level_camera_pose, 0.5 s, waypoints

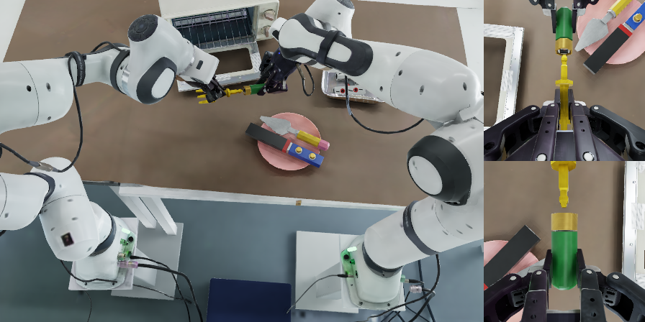R 73 970 633, -48 86 -14, -27 1 96, 26. L -42 940 600, 43 89 12, 27 0 -96, 12. Camera 1111, 2 92 38, 100 -2 0
R518742408452586486473501596026 L489735400543589512527500404012

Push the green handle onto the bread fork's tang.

R518742408451586485473501596000 L489735400543589512527500404000
